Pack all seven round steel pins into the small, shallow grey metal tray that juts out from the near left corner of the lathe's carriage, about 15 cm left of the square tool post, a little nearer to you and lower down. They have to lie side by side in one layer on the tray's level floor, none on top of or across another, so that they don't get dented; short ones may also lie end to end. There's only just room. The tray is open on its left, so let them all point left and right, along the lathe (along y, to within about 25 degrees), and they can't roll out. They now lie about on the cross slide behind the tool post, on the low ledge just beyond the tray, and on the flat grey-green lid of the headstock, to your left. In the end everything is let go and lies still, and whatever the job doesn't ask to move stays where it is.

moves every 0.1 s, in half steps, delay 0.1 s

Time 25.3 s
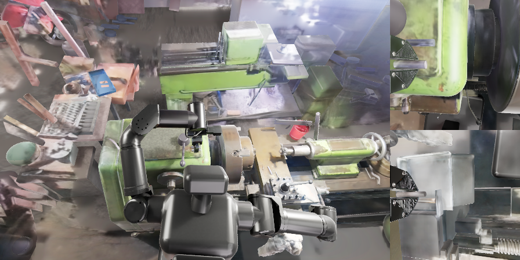C556 R615868332516598514493487599008e636735290 L507781399499600499508499400013e447681369

R500502500502500500493 L502508504
L502504504
L500500504
L501498506
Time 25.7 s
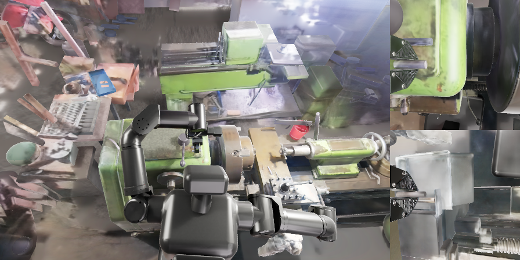C556 R615869332516598514493487599008e635735290 L507783398499600499507499400013e447682369

L501498506
L501498506
L501498506
L500498504
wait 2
R500514500 L500510502500500498490
R500530500 L498522502
R498536498 L496528498
R498530500 L498526496
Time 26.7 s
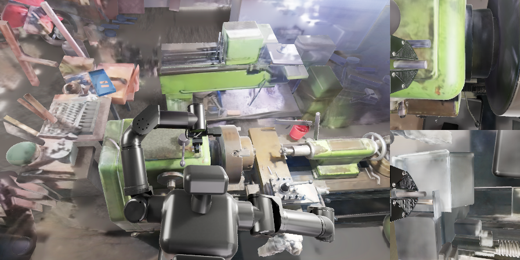C556 R616872332517598514493487599008e634737290 L507785400500600500507500400013e447683369

R498518502 L500516496
R500510504 L498512496
R500510504 L500512498
R500510504 L500512498
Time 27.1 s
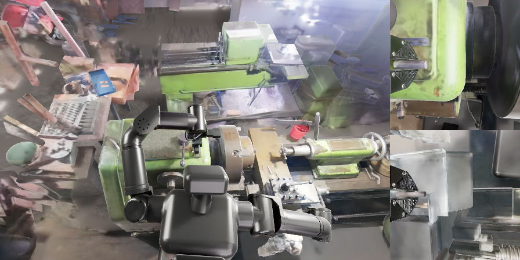C556 R616876331517598514493487599008e633741290 L507788399500600500507500400013e447685370

R498508504 L498510498e492512505
R497504508500500500514 L498506498500500498514e490510503
R497500512500500500505 L500502496500500498509
R499500514 L500500496500500500507
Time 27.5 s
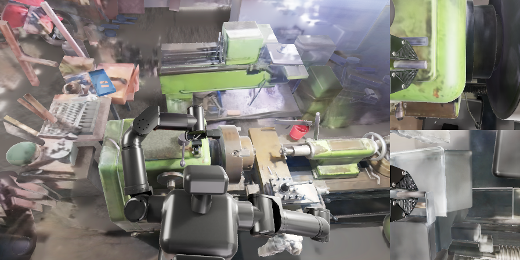C556 R615877332517598514493487599012e633742290 L507789400501600500507500400017e446687371

R501500516
R499500516
R497500516
R499500512
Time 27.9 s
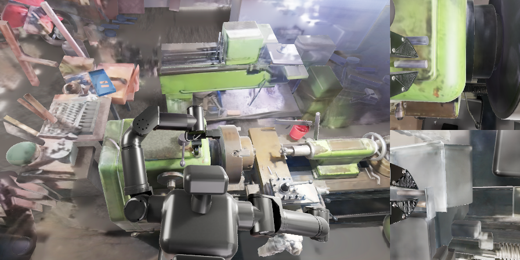C556 R615877334517598514493487599013e632742290 L507789399501600500507500400021e446687371

R499500508
R498500504
R498500504
R498498504
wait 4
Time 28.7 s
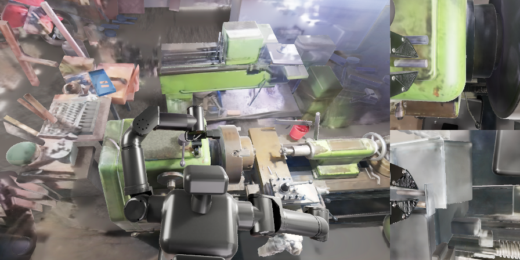C556 R615877335517598514493487599013e633742291 L507789399501600500507500400021e446686371

R500478500 L500486500
R500458500 L500474500
R487440507500496500506 L498460502
R467432513498490498506 L494452504500498498500
R444424527496484498516 L485444507500494498512
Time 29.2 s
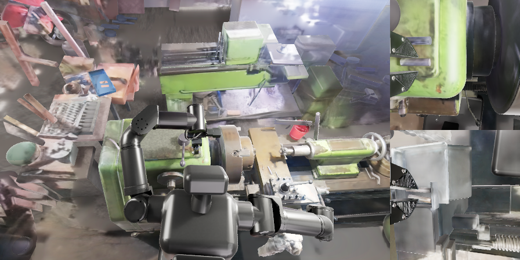C556 R613868336517598514491487599015e635737291 L507784399500600499507499400021e445684369

R432420532496482500514 L475440508500490500512
R439430533498484500510 L468452507500490500516
R450442526498488500500 L466462505500492500510
R454448522496490500500 L464468503500490500506e476468480
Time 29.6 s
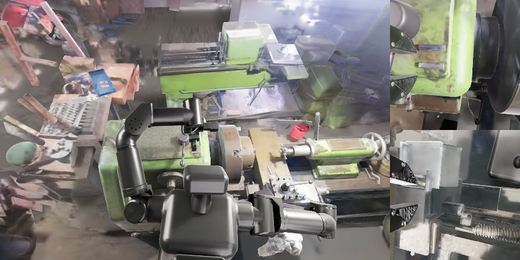C556 R601854342516598513479491597030e636734292 L502774400500600499512499401035e442678367

R469466517498492500500 L476480502500494500500e487472483
R469464519500494500500 L475484508502496500500
R461456515496492500500 L472488502500494500500
R452446524498490502500 L468486503500492500500
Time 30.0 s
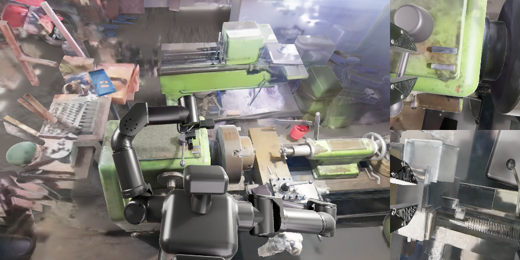C556 R594845345516598511473493596030e636734294 L496770399501600498516498401039e438674364

R467464519500492500500 L480490502
R468464521500494500500 L478492502e491480485
R462456519496494500500 L472494500500496500500e486476481
R452446528498492502500 L464490503500492502500
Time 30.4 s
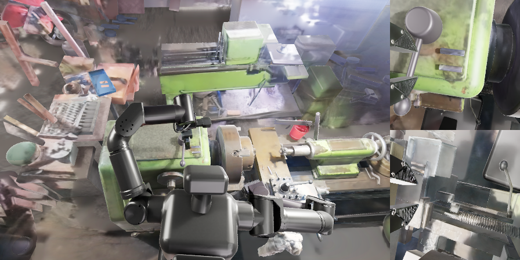C556 R588837349516598510468496595030e635735296 L492769399501600498519498402039e435672362

R468462523502494502500e494514504 L478492504
R468462521500494502500e492516505 L478494502500496500500
R463458513496494502500 L470494499500496500500
R452446526498494502500 L464494501500494500500
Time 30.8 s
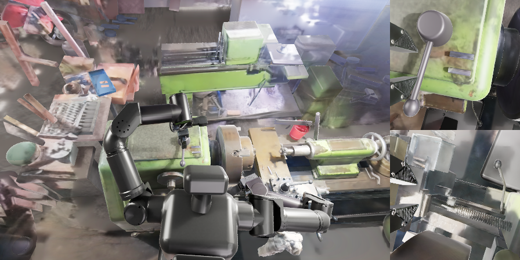C556 R581828353515598509464497593030e634738299 L487767399500600498522498403039e432670360

R470462521 L478496500e489484485
R466462523502496502500 L478496500500496500500e489484485
R464454521498496502500 L470494501500496500500
R452446530500494502500 L466494501500494500500
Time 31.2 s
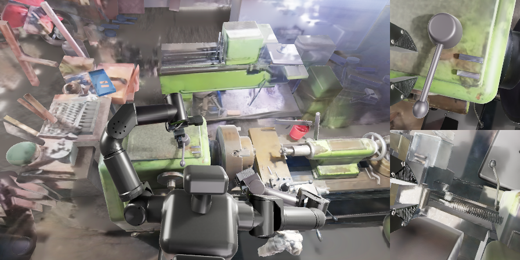C556 R574819356514599508461498592030e631742303 L482767399500600498525498403039e429668357

R470462525 L476498500
R466464523500498502500 L478498500500496500500
R462456523 L472498498
R453446534500498504500e486466590 L466496501500494500500e478490482
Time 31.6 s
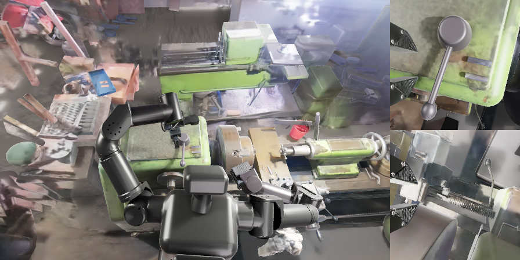C556 R567811360514599507460499591030e628745311 L477766399500600498528498404039e425668356

R472462524 L478498500e489488485
R473458532 L476496500
R460456525 L472498498500496500500
R455444536502498500500 L468498499500494498500
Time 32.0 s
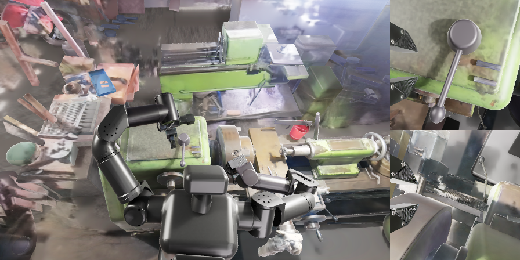C556 R560803364512599506459500591030e625739325 L472766399500600498530498405039e422667353

R472460528 L478498500
R470462529502502500500 L476498500500496500500
R462460525e463450563 L470498499
R453448540502502500500 L466498499500494500500
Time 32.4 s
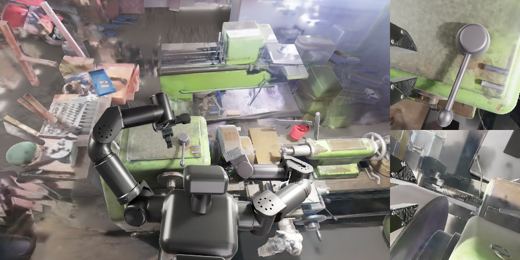C556 R552795369512599505460501592030e620730338 L467765399500600499532499405039e418667351

R472468528 L480498498
R468472527502504502500 L476498500e489492485
R458466528498508502500e458460546 L466498499500496500500e482492479
R457462532500506502500e456454544 L464496499
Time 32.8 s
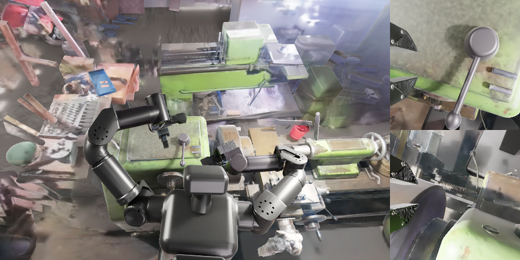C556 R545788374511599504462501592030e612723348 L462765399500600498535498406039e415667349

R455462540504506500500 L462496499500494500500
R451466538500510500500 L456498498500494500500
R464478525500506502500 L470498499
R464482525500508502500e462468523 L470498497500494498500
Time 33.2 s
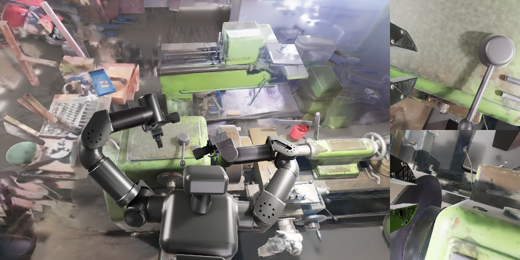C556 R536781381511599503466500594030e602716356 L454765398500600499538499407039e410667345

R454480530498512502500e446460531 L458498498500494500500
R442472545504512502500 L448496496500492500500
R439478543502514502500 L450496496500492500500
R439490539500516500500 L452496498502492498500
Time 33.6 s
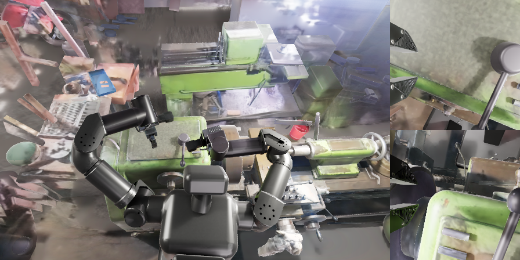C556 R526777387509600502474500596030e592711361 L446764398499600499541499409039e405669341

R439494539500516500500e426478522 L452496498500492498500
R443502535500514500500e431478516 L458496498500494500500e482498475
R453502534502514502500 L468498499500496500500e488496481
R464508523500512500500 L476498498
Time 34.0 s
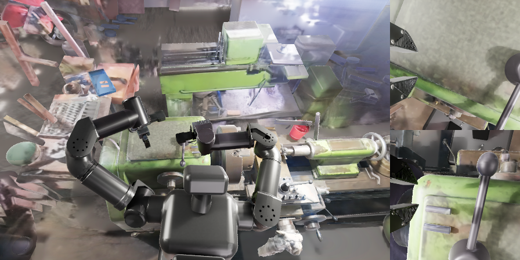C556 R514776394509600501484500599030e578708365 L437763398500600499545499411039e401670337

R471512517498510500500 L480502500500496500500
R477514514498508500500e470492503 L484502499
R483514511500506500500e476490502 L486502499
R487504513 L488502499500498498500
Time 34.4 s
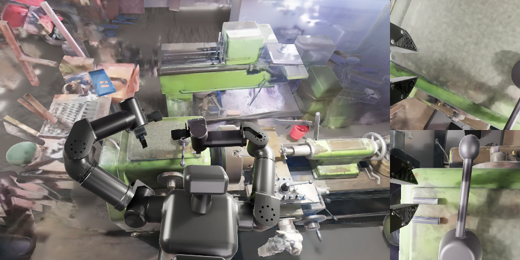C556 R508778397509600500490501599030e571708367 L433764398499600499547500412039e399670335

R491506507500504500500 L492502499
R494510504 L494504501
R494514504 L496506500
R494514503500504500500 L496508498
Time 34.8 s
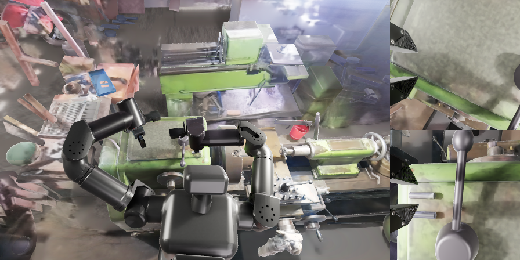C556 R506779399509600501491500600030e568708367 L432764398500600499547500412039e398671334

R494514503e490498501 L496508498500498500500
R496512502e492496501 L496508498
R500504504 L498506498
Le504494500
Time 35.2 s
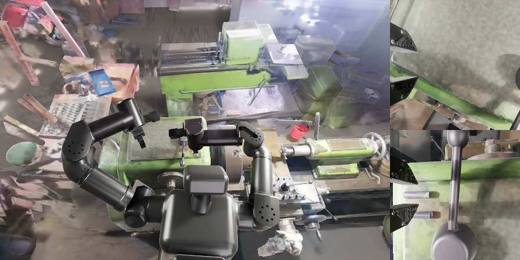C556 R505781399508600500493500600030e567708367 L431765398500600500548500412039e398671334

hold
hold
hold
hold
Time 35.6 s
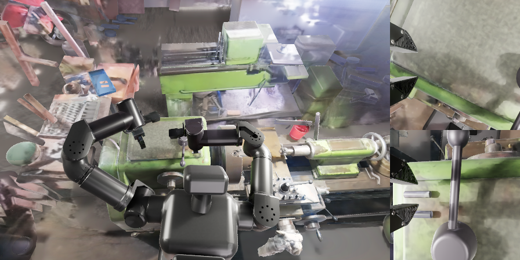C556 R505781400508600500493500600030e567708367 L431765397500600499548499412039e398670334

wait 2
R502514500
R502524502
R504522500
R502518500498500500492
R502516500500500500493
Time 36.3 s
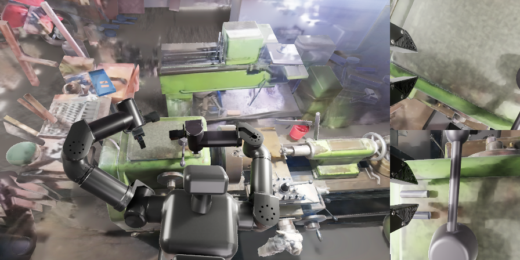C556 R506785400509600500493500600029e567710367 L431765398500600499548499412039e398670334

R504516500500502500494
R504514500
R502512500
R502512500
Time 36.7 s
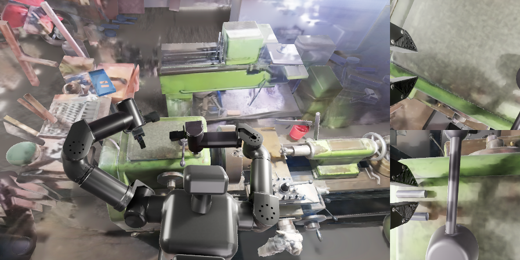C556 R506787400509600500493500600023e567712367 L431765397500600499548499412039e398670334

R502510500
R502508500
R502506502500500500477
R502504502500500500477
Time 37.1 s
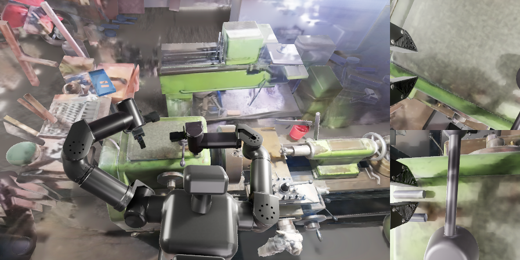C556 R506789400509600500493500600019e567714367 L431765397500600499548499412039e398670334

R502502502500500500486
R502502500500500500488
R502502500500500500488
R502502500500500500488
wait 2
R502480498
R504460496
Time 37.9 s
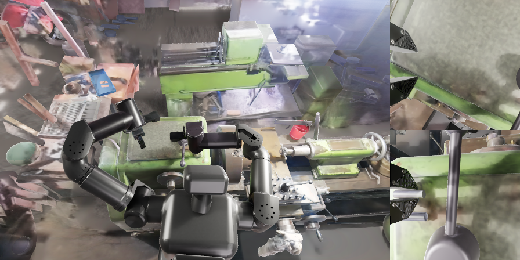C556 R506789400509600500493500600013e568713367 L431765397500600499548499412039e398670334

R521452492
R539454487
R554466477
R558474475
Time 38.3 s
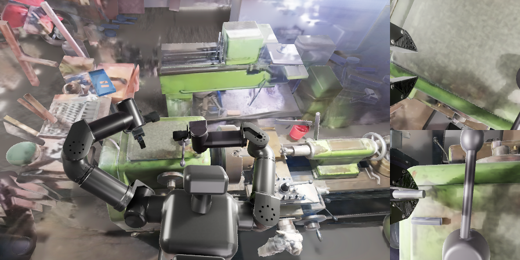C556 R512782397509600500493501600013e573709366 L431765397500600499548499412039e398670334

R560484473
R562490471
R562496469502502502490
R562498473e560456475
